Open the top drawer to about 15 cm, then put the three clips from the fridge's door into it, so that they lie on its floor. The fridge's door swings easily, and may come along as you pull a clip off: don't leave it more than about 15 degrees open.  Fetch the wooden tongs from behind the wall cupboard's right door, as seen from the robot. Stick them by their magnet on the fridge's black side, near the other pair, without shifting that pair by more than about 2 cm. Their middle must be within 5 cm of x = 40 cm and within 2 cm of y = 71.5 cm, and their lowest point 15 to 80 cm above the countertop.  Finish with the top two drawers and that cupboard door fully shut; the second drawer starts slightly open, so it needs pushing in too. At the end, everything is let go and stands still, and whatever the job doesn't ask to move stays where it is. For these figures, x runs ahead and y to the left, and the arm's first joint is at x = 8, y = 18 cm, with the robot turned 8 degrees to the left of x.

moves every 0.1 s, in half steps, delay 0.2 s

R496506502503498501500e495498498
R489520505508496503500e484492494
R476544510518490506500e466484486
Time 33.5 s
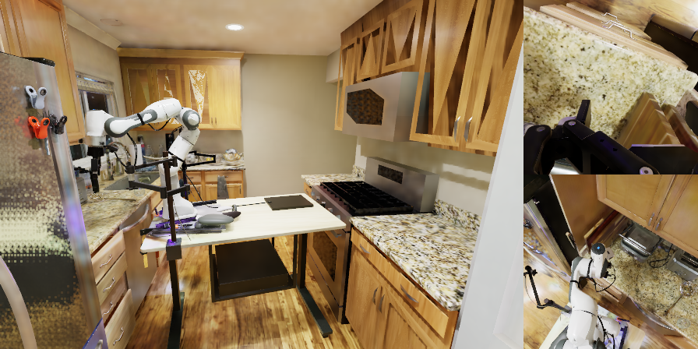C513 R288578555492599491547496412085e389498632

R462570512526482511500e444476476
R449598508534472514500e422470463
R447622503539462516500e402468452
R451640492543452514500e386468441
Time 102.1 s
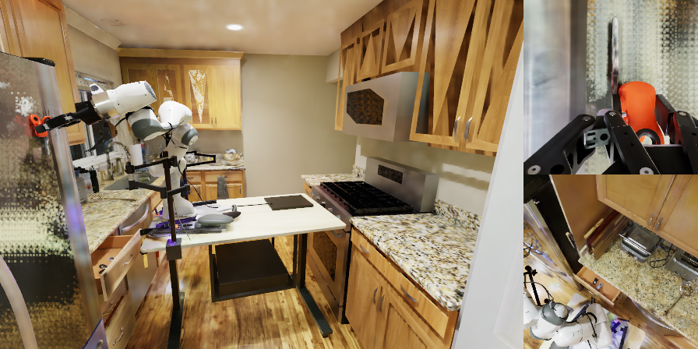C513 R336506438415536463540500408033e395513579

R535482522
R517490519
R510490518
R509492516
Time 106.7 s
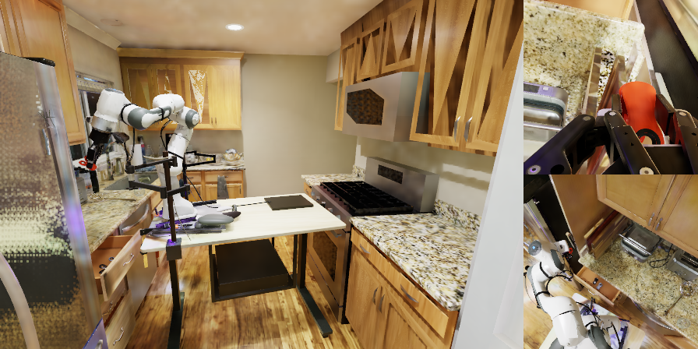C513 R316553511464593490532503405033e382495630

R473582518501504482490
R474582515502506484490
R476584515503506486490
R478586514504506488490
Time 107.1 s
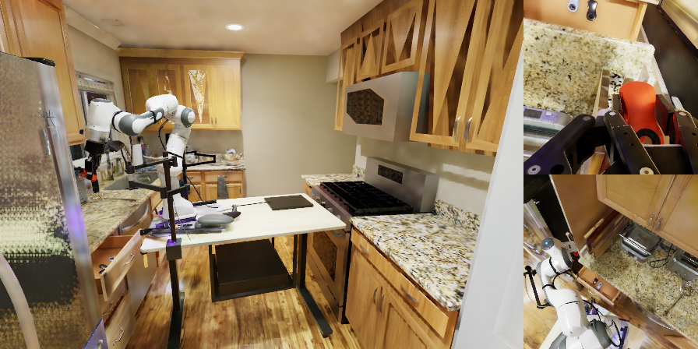C513 R311567515474597496530504405033e377493627

R477586512502506488490
R479586511502508490490
R476586510502508490490
R478586509503508492490
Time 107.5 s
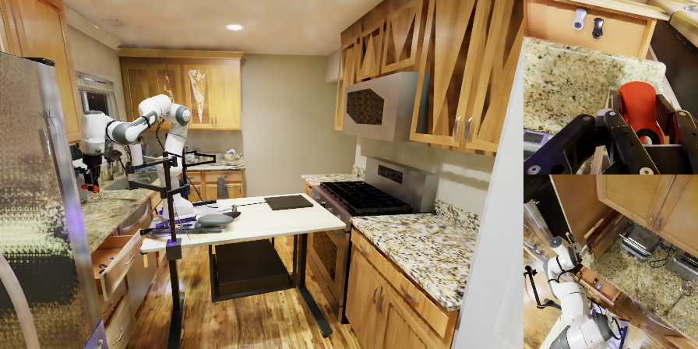C513 R309581517482598502529507404033e371492622

R480586509502510495490
R481588506503510497490
R481588506504510498490
R483590505504512500490
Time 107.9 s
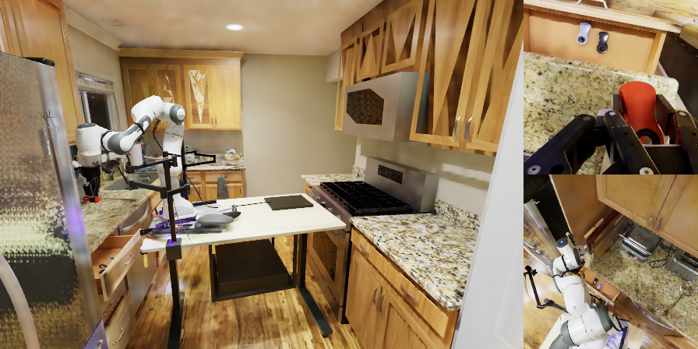C513 R307596519489599506527509404033e365491617

R482590503506512504490
R484590503506514504490
R485592500507514506490
R487592499505514507490
